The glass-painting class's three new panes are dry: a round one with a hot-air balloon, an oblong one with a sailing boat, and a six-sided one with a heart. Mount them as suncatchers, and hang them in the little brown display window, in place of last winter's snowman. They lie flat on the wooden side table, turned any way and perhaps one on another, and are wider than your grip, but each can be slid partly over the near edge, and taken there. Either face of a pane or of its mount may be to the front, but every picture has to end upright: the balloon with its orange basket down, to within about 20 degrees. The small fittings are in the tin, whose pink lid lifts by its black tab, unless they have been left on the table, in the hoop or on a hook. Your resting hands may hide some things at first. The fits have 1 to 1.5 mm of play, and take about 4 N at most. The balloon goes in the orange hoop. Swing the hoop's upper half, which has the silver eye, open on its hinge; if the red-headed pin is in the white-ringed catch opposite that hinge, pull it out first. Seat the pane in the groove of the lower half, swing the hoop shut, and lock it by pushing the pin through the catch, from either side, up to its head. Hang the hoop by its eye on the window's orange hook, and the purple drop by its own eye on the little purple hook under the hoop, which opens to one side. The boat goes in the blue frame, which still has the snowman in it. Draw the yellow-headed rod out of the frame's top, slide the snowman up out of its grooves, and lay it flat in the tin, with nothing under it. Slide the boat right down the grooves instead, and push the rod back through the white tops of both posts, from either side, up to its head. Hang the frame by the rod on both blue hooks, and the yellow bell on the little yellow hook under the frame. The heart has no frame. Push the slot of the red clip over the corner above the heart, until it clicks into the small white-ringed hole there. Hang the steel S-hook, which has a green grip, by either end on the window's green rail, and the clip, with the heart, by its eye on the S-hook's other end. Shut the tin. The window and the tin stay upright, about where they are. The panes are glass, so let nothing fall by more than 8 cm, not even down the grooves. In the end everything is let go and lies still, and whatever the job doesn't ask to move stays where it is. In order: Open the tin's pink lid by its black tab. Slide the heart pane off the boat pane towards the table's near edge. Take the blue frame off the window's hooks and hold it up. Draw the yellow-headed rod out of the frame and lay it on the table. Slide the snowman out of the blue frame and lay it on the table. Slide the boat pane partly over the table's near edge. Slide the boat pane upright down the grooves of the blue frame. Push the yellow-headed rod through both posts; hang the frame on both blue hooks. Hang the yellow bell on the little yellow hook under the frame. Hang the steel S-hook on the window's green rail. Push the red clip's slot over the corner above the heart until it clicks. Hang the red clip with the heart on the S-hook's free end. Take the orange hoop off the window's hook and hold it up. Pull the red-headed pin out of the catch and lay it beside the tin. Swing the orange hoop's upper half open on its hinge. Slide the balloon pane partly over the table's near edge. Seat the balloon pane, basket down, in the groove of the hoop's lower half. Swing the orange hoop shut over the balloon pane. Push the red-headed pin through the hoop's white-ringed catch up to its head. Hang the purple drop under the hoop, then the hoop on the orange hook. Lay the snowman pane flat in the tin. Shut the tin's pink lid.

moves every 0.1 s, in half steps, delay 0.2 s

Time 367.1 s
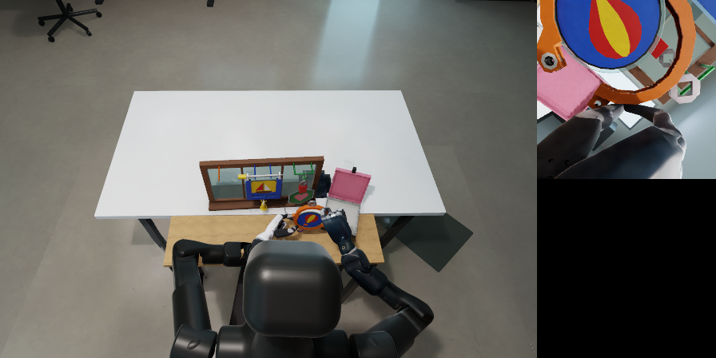C556 R554749385495523597434426514000e614765297 L530774379598520503493519598012e433750340

R488542489494498513500 L501498498
R488538489496498514500e460544466
R489534491496498514500e454548465
R488534489493498510500
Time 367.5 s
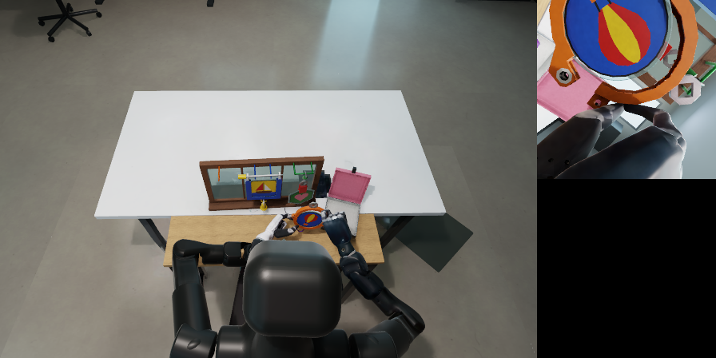C556 R554752385494522597440422514000e609771292 L530774379598519503494519598012e433750340

R487528491492498504500
R486518493
R487512494
R489512495
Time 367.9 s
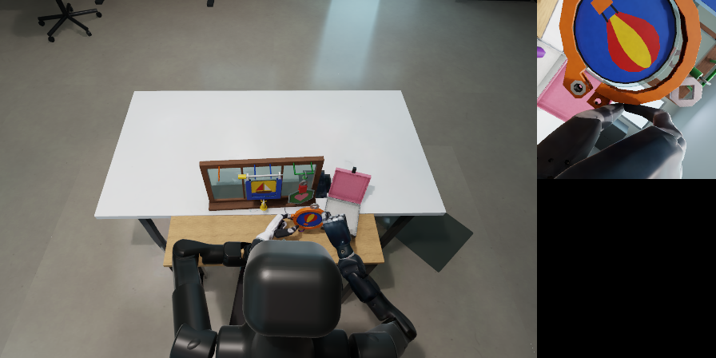C556 R554755384494523597444419516000e605776289 L530774379598519503494519598012e433750340

R489512495
R489512495
R492508494
R493504496
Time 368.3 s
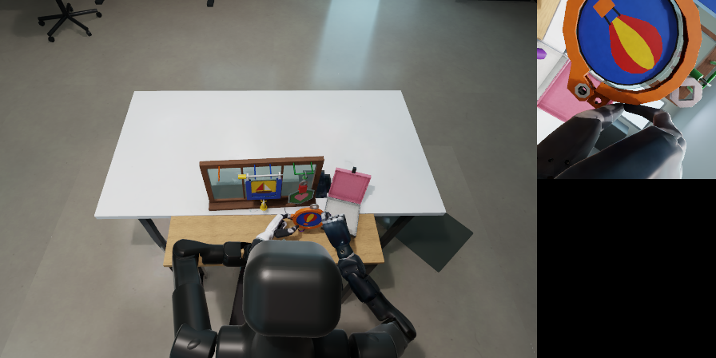C556 R554756384493524597443419516000e605776289 L530774379598519503494519598012e433750340

hold
hold
hold
R517490497
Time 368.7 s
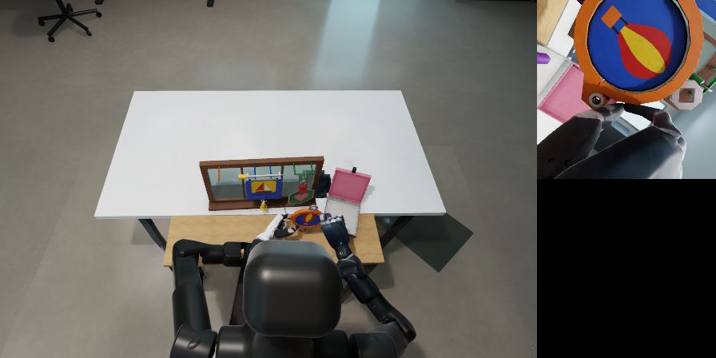C556 R553757384493525596443420517000e605776288 L530774379598519502494519598012e433750340

R532482492
R536486464497502493514e515502452
R541492441493508488507e514508428 L498502503
R533508440490508493500 L496504502
R528536458482508488500 L496504502
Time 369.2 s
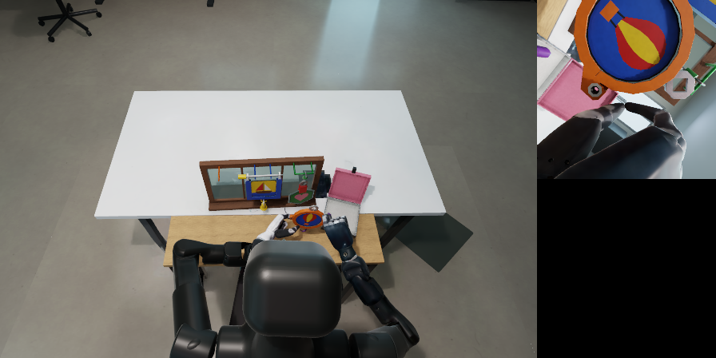C556 R556753378493527596441421517004e607776284 L530774379598519502495519598012e433750341

R540548476477514477500e515496459 L496502502
R543550483474514473507e515494469 L496502502
R537552484473514475507
R536552485474514473507
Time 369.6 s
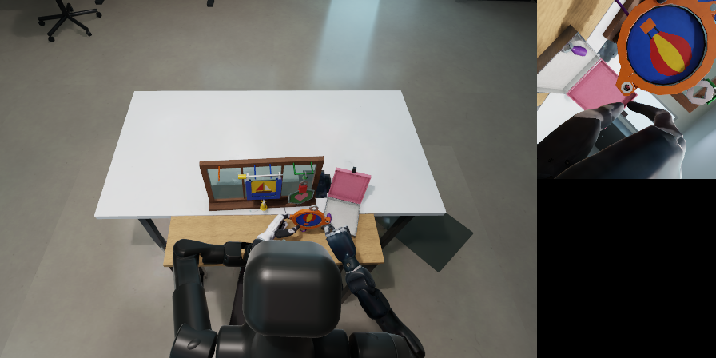C556 R559762371501542591433433532004e609776276 L530774379598519502495519598012e433750341

R538546487474514473506
R537544488474514473509
R535542490477514473507
R534540492477514473509
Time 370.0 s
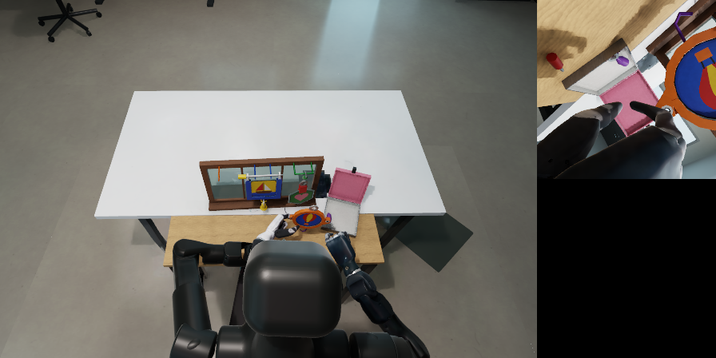C556 R563774366516559579426455549011e611775274 L530774379598519502494519598012e433750341

R535540494476514475507
R533532498479512477509
R529524500484510480507
R525518502488508485505
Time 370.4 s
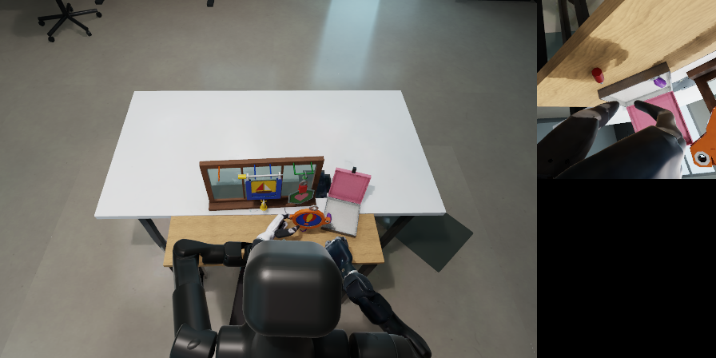C556 R567785363533568565423479561019e612774276 L530774379598519502494519598012e433750341

R520504506496506492500e514484522
R517502507497506493507e516482523
R525502509497510491506
R528500512497510491500
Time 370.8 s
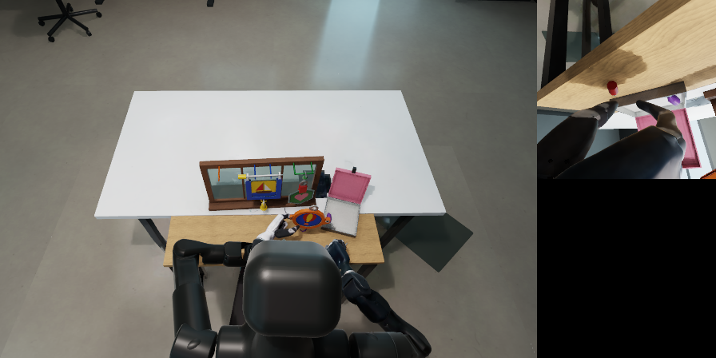C556 R567790360539571559423490562024e612773279 L530774379598519502494519598012e433750341

R521504509496508492500
R519504508494506494500e513484520
R517506507496506495500e513484520
R523498513500508493500
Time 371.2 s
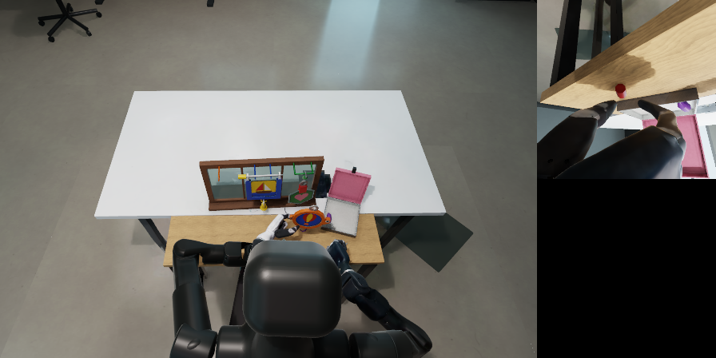C556 R569792360544572554424498565025e613772281 L530774379598519502494519598012e433750341

R524494514502508494500
R517492511501506498500
R515492510
R515492510
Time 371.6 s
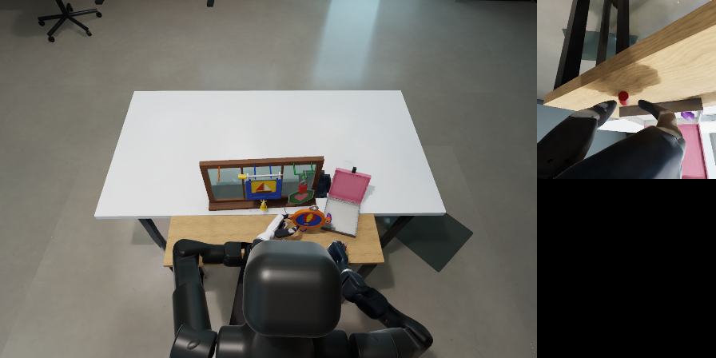C556 R570793360547572552425501566025e614771283 L530774379598519502494519598012e433750341

R515492510
R514492512
R512494508
R507496504
R503498502
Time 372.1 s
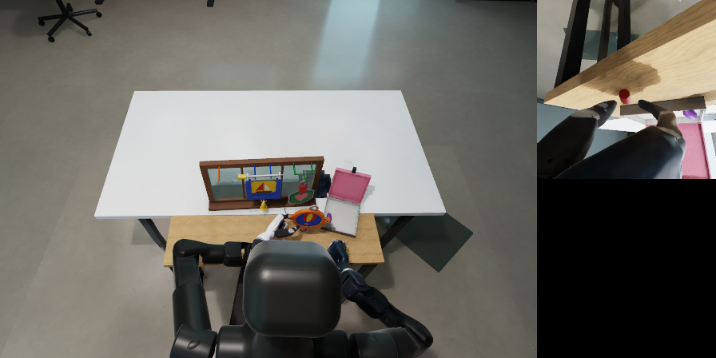C556 R571793361547571552426501567025e614770283 L530774379598519502494519598012e433750341

hold
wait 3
R504502505
R506506509
R508508510
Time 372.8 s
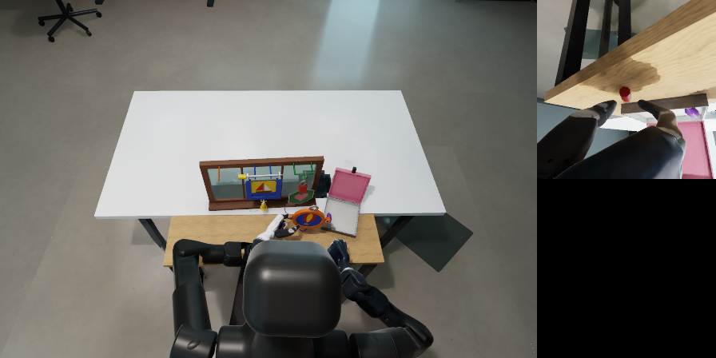C556 R572793361548571551426501568025e614770284 L530774379598519502494519598012e433750341

R505508511
R505508511
R503506509e509488508
R504506508e511488509
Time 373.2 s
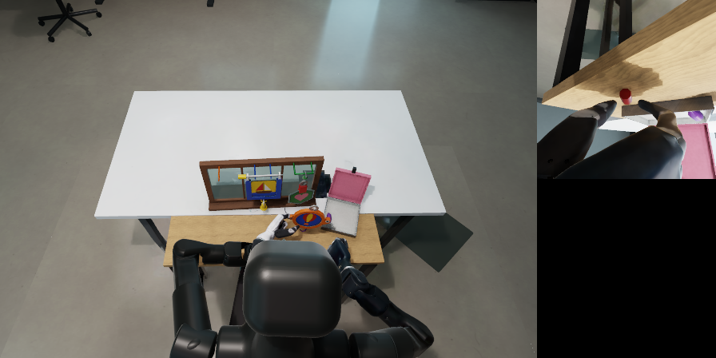C556 R573794363548571551427501568025e615770284 L530774379598519502494519598012e433750341

R507504512
R510506514
R507508512
R506508509
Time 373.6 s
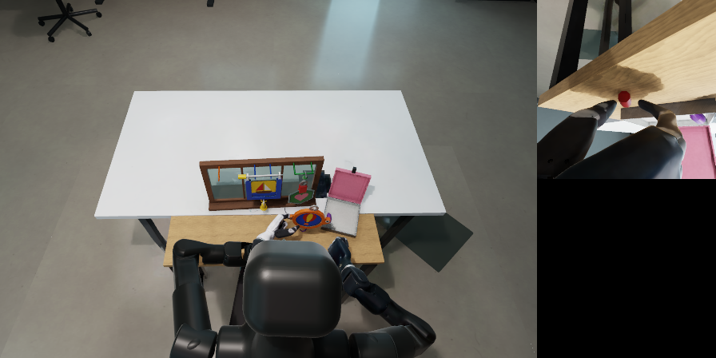C556 R575796365548571551427501568025e616768285 L530774379598519502494519598012e433750341

R504510508
R504510508
R502506504
hold
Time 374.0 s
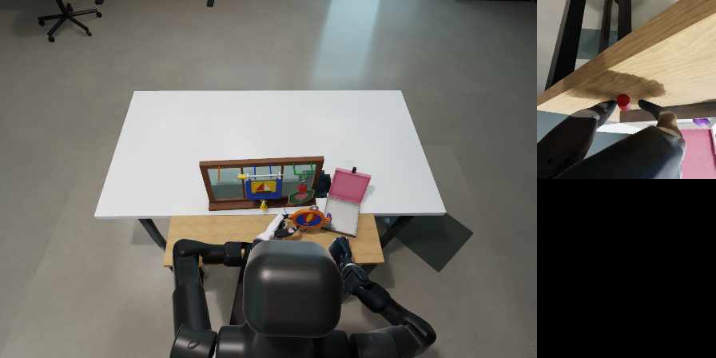C556 R576798367548571551427501568025e616768285 L530774379598519502494519598012e433750341

hold
hold
R500500500500498500471
R500500500500498500471
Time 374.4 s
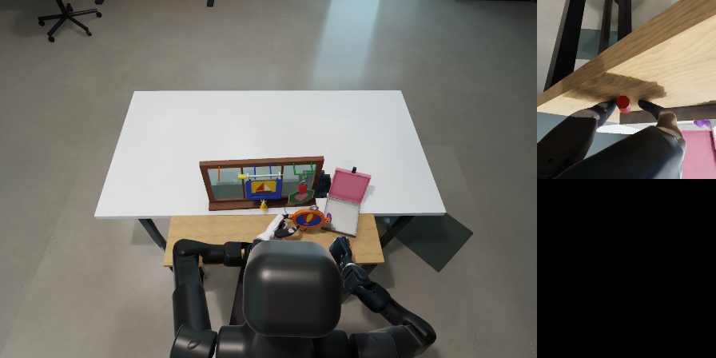C556 R576798367548571551427501568025e616768285 L530774379598519502494519598012e433750341

R500500500501500498493
R498500499500500500493
R498500499500500500493
hold
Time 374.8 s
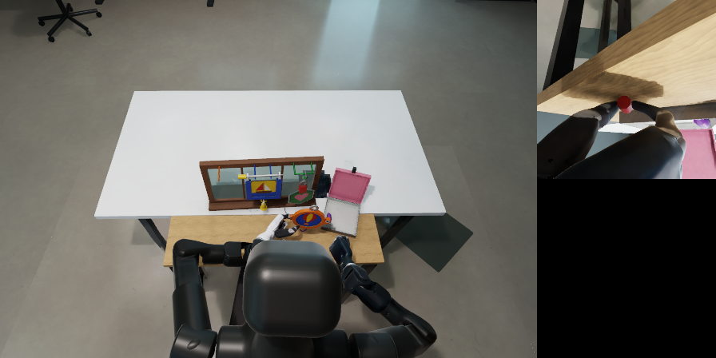C556 R576798367548571552426501568012e616768286 L530774379598519502494519598012e433749341

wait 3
R498466499 L501482503502512494492
R498432499501500503493 L502464504503524488492
R487416501513496516493 L497450512507528486492
R484422499524496525493 L493446517508526484492
R479450488523496530493 L493446517508526484492
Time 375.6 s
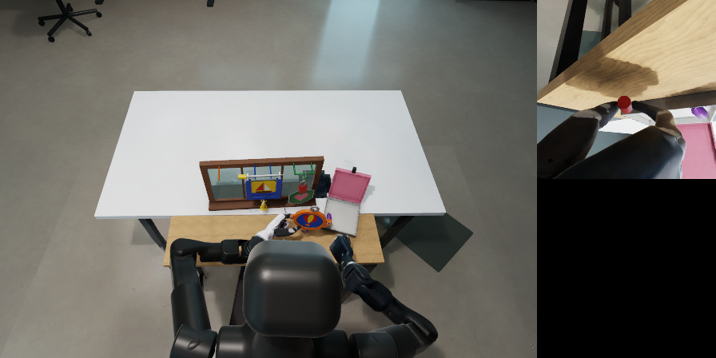C556 R575788367545572554426496568012e617767285 L531769378598512487510519598012e431747341

R480474480519496532493 L496448517507526486492
R481482478519496532493 L497446515507528486492
R481482478518496534493 L497446515507528486492
R479486477518496534493 L498464513504514491492
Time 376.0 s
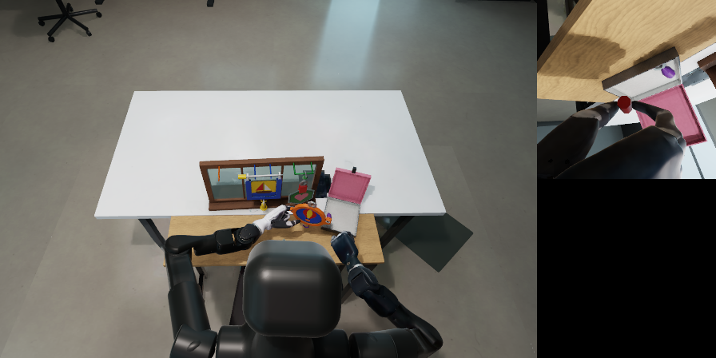C556 R571778366527568568428467562012e618767280 L530760379594502467532513594012e428743342

R478484478518498534493 L499484512
R477486477517498535493e457542438 L502494501e502514494
R474484481517498535493e446548440 L502496501e500518493
R469494477516496537493 L502496501
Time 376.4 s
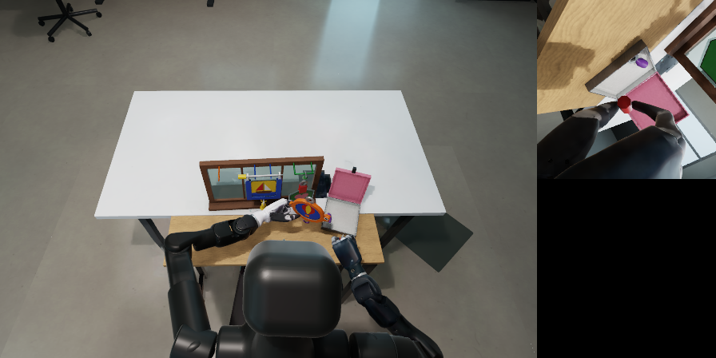C556 R567771364510560580436442551012e615771270 L530756381592500462538510592012e429741343

R468494479516496537493 L502504497
R479484484519500537493e433542453
R477482485519498537493e423544456
R468488483517496540493
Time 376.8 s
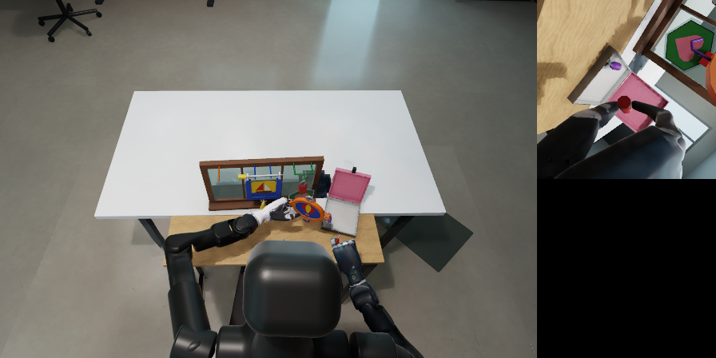C556 R563766361495547588450422539012e607778262 L530756381593499462538510592012e428742342

R468488483517496540493
R474480488519498537493
R476478489519500537493e417532481 Le501512496
R473476490521498538493e408532482 Le501514496
